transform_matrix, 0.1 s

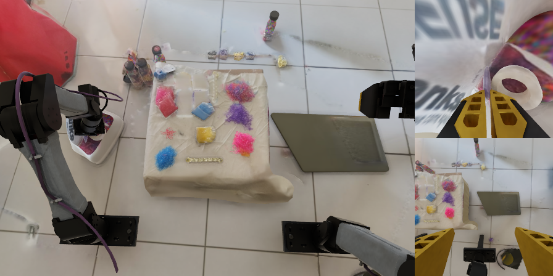R 270 -346 540, 45 3 -89, 3 -100 -3, 93. L 339 486 92, -7 52 -85, 18 -83 -52, 3. Camera 47 6 962, 31 1 -95, 3 -100 0
right matrix: 0.894 0.025 0.448 0.270 0.011 -0.999 0.034 -0.346 0.449 -0.026 -0.893 0.540; gripper: 0.093
left matrix: 0.981 0.183 -0.065 0.339 0.190 -0.833 0.520 0.486 0.041 -0.522 -0.852 0.092; gripper: 0.003

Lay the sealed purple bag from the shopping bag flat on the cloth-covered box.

right matrix: 0.893 0.024 0.448 0.270 0.010 -0.999 0.034 -0.346 0.449 -0.026 -0.893 0.540
left matrix: 0.981 0.182 -0.068 0.344 0.190 -0.831 0.523 0.469 0.038 -0.526 -0.850 0.131; gripper: 0.000
